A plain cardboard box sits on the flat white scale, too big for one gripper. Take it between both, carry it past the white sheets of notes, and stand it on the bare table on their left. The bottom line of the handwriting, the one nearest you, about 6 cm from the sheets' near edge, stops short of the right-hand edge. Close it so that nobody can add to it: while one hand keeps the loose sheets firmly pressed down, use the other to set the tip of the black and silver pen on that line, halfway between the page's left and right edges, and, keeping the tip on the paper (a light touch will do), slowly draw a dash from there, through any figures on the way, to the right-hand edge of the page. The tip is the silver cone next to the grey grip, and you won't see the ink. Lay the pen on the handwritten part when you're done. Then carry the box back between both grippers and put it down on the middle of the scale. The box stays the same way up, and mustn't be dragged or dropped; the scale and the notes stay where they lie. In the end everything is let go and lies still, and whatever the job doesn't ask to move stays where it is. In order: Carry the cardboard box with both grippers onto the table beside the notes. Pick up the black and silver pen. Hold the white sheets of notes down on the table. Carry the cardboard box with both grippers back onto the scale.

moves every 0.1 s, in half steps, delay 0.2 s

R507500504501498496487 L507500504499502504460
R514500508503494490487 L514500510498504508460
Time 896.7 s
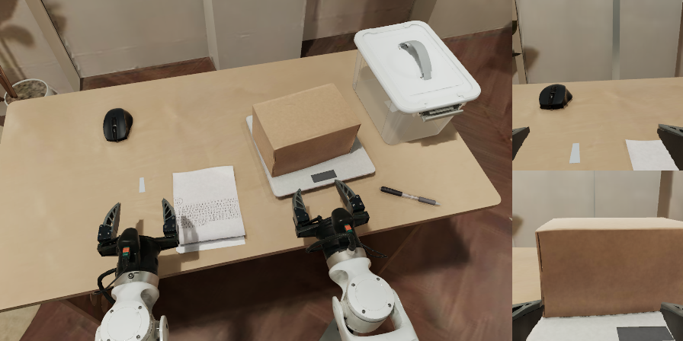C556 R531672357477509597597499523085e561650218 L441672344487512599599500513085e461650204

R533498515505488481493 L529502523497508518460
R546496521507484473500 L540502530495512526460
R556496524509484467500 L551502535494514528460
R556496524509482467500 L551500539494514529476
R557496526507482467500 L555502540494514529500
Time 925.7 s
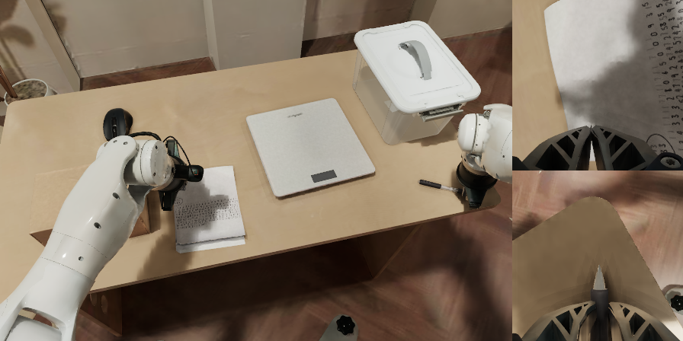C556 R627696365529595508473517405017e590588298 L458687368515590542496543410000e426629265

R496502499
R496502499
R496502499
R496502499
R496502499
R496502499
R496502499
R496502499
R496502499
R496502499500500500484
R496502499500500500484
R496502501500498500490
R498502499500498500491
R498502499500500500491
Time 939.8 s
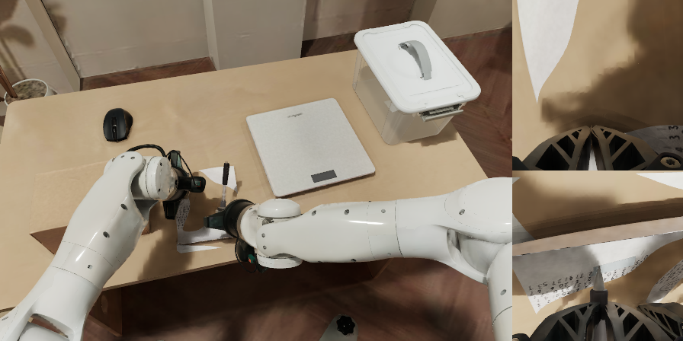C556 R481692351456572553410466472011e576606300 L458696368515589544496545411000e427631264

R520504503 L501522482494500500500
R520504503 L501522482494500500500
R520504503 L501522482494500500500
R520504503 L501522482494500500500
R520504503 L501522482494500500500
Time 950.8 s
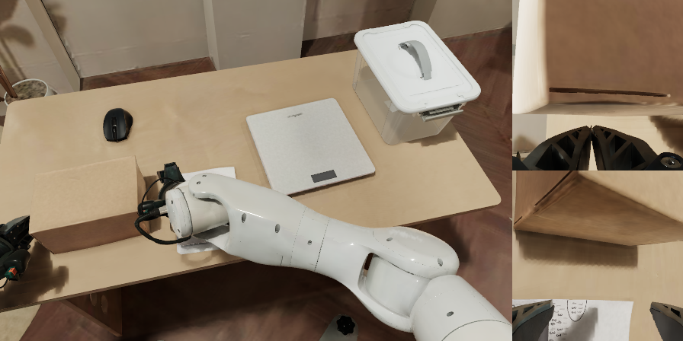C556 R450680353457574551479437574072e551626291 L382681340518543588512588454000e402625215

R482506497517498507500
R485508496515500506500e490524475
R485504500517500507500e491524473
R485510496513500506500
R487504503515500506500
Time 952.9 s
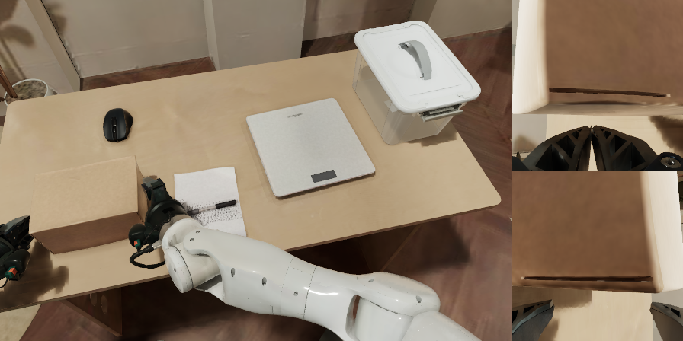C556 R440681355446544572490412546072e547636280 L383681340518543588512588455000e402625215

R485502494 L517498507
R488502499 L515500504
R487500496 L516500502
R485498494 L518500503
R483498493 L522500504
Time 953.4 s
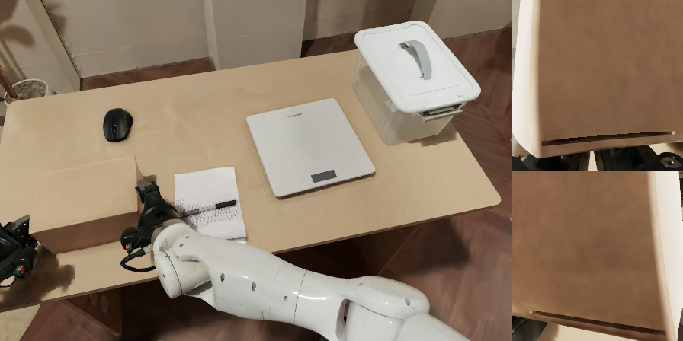C556 R437681353448544573491412546072e544637279 L386681341518542589512589455000e403626215

R485490494 L520492501
R488480492 L518484501
R488462490 L518466503
R488444492 L517448507
R492434498 L522438510
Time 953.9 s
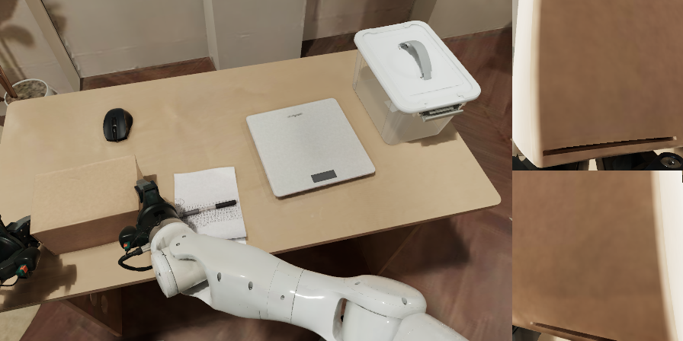C556 R438681354450545573490412547073e543636279 L387680341518544588512588454000e403626214

R500436500 L528440510
R495456496 L525460509
R488476492 L519478505
R486488490 L515490504
R486488492 L515490504
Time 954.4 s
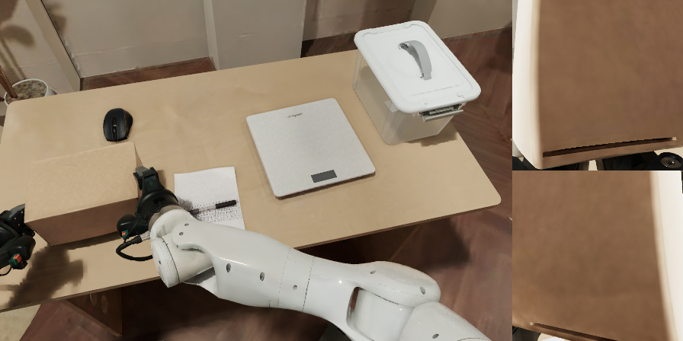C556 R439671355449545574490412547073e547634283 L389670342518544588512588454000e401623212

R486488492 L513490504
R486488492 L513490504
R486488492 L513490504
R486488492 L513490504
R486488492 L513490504
R486488492 L513490504
R486488492 L513490504
R486488492 L513490504
R486488492 L513490504
R495484495 L525484509
R504478499 L534478511
R526470509 L556472522
R543466516 L573470528
R526474511 L556476522502506499500
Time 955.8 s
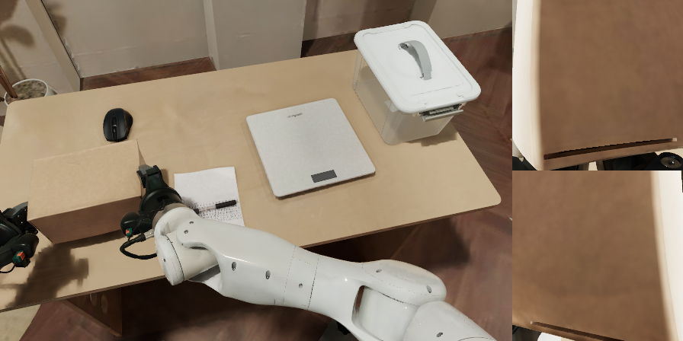C556 R442669356449545573490412547073e550634284 L391669343517544588512588454000e401623212

R526478511 L556478522502506499500
R540478513 L569482527
R554478521e549500495 L585478532502506499500
R550482520e544502491 L583482531502506499500
R553486519499500504500 L583486531504506499500
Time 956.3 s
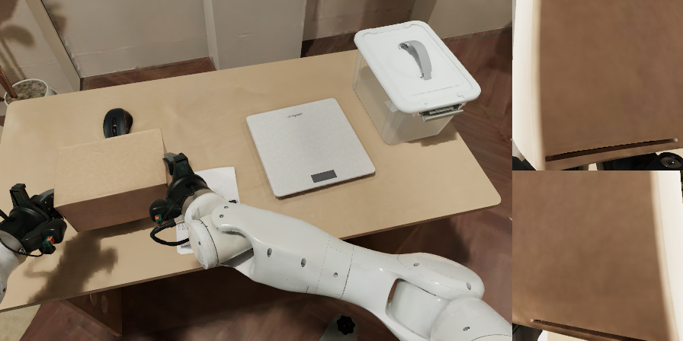C556 R455666361449545573490412547073e562632285 L404666349518545588512588453000e403626214

R555490519 L585488532503506497500
R553488519 L583488531
R554490521 L585488532
R554490521 L585488532
R554490521 L585488532502506499500
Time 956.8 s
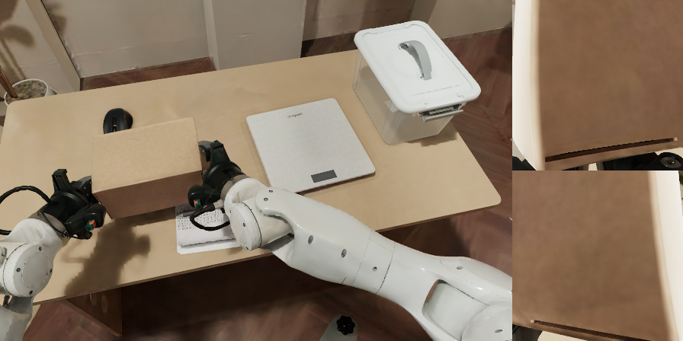C556 R472665368450545574491413548073e574631283 L421666356519545588511588453000e407631220

R554488521 L585486532504506499500
R554490521 L583486529503504497500
R554490521 L585488530
R554490521501500502500 L585488532502506499500
R552492521 L583488531502506499500
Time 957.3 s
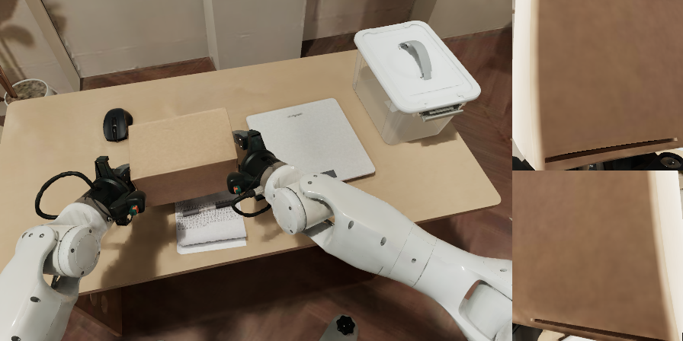C556 R489665375450545574491413548073e585628281 L438666364519544588511588453000e414637228

R552494521 L583490529
R556492522 L585490530
R554492521 L586490528503506497500
R554492523 L583490529502506499500
R554494523 L583492529
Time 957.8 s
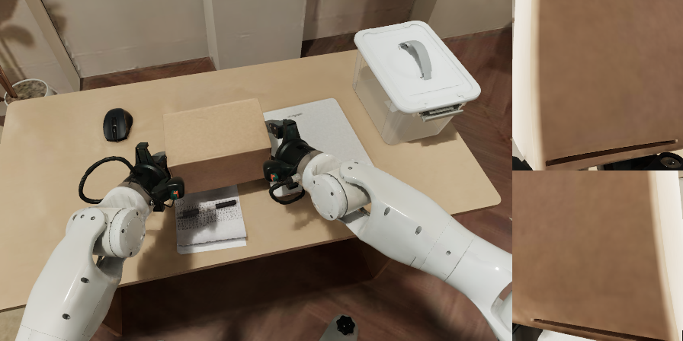C556 R506665381450545574491412547073e593624278 L455665371520544588510588453000e422641238

R556492524499500502500e516494488 L585490530
R554492523e515496490 L586490528
R554492523 L586490528
R554494523 L584490527501506496500
R554492523 L583490529503506497500
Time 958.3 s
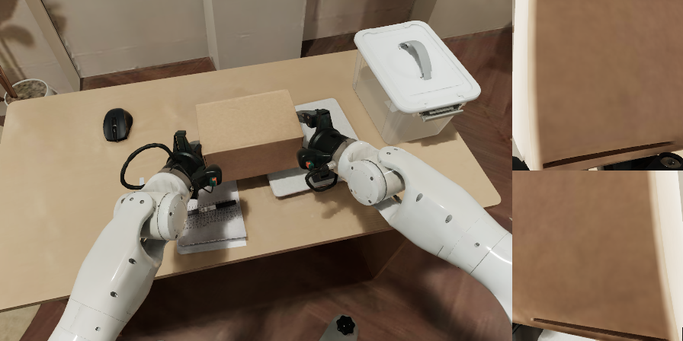C556 R523665388451546574492413548073e599621276 L472665378520544588510588453000e432643247

R553490525 L583488529
R553490525501500502500 L584488527
R553496525 L583492529
R553500527 L581498529
R546502523 L577500523
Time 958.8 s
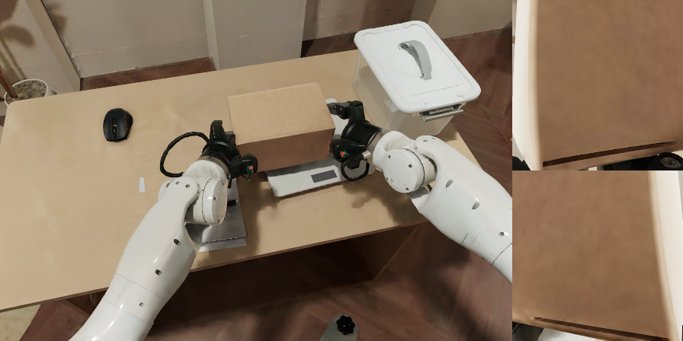C556 R540666394452546575492413548073e602618276 L489666386521544587510588454000e443642256

R538508521 L569506521
R528512518 L559510518
R520514516 L552512514
R508506510 L537504510
R500506506 L529504506
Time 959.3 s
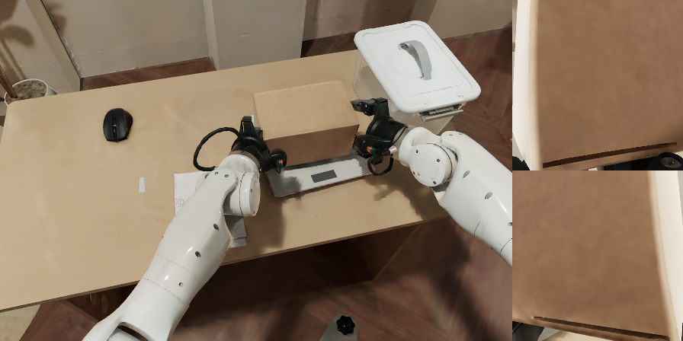C556 R554670400452546575492413548073e601617277 L502670391521544587510588454000e454640263

R496506505 L527506507
R496508505 L528506506
R495506505 L524502504
R491500504 L520498501
R487502503 L518500501
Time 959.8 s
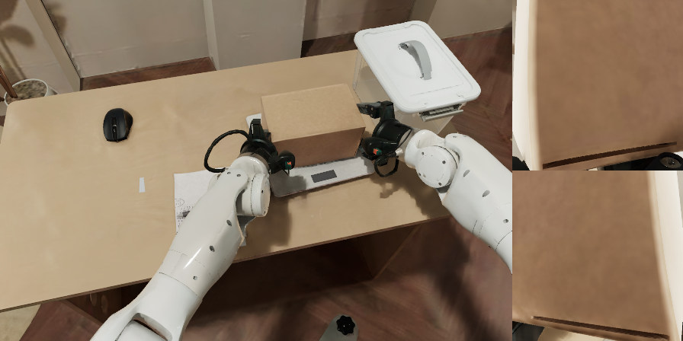C556 R558674401452546575492413548073e599618279 L506674393522544587510588454000e458638265

R485504502 L516504500
R484506500 L515506498
R482502499 L514508495
R480502497 L514510495
R480502497 L514508495
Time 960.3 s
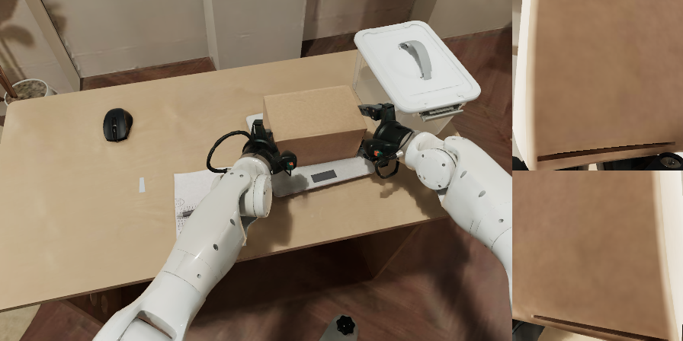C556 R559676402452545576493412548073e597619280 L507675394522542588510589455000e459638266

R480500497 L514506494
R481500495 L514504494
R481500495 L514504494
R481500495 L514504494
R483500495 L512504493
R483500495 L512504495
R483500495 L512504495
R483500495 L512504495
R483500495 L512504495
R483500495 L512504495
R483500495 L512504495
R483500495 L512504495
R492500498 L500504494498504499540
R504498501 L488502492498504499540
R513490504 L482492491498502499540
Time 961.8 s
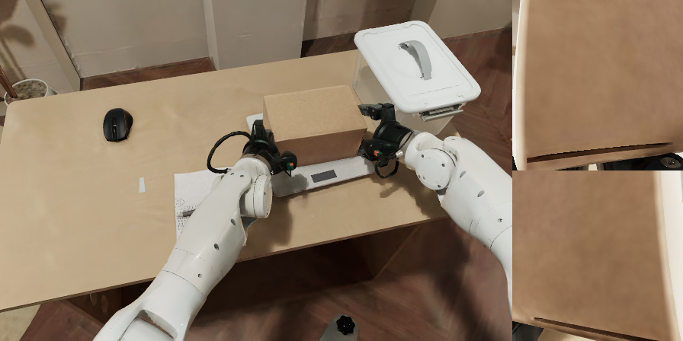C556 R559676402452545576493412547073e597619280 L507675394522542588510589455004e459638266

R523480506 L472486490498500499540
R524474504 L474478491500498500529
R521470500 L480480490500498500514
R522458487 L485466477
R527448476 L482454468
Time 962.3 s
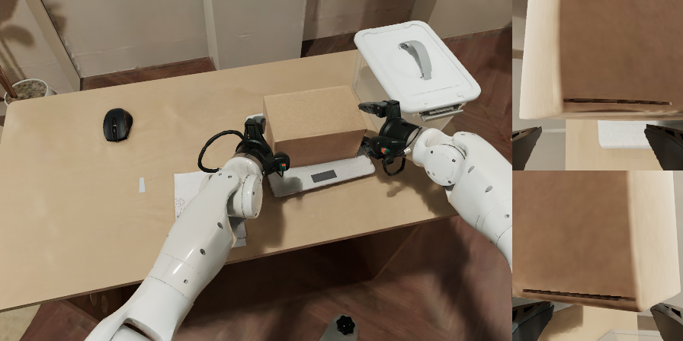C556 R561673402450545574492413548073e599617280 L504672391524543587509588454069e454639263

R530436467 L486440459
R525434461 L491436456
R517438459 L493438459
R509442461 L492442461
R504458472 L491458473
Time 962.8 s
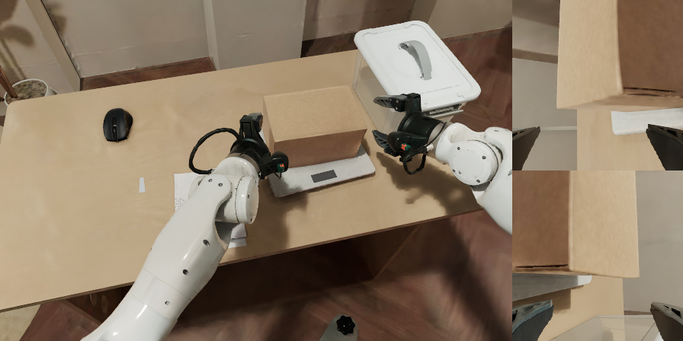C556 R566660394450545574492413548073e610611271 L502660382524544587509588453071e448642258

R503470482 L495470482
R505484491 L494488492
R506490500 L494496498
R508494502 L492502500
R507494504 L492502500
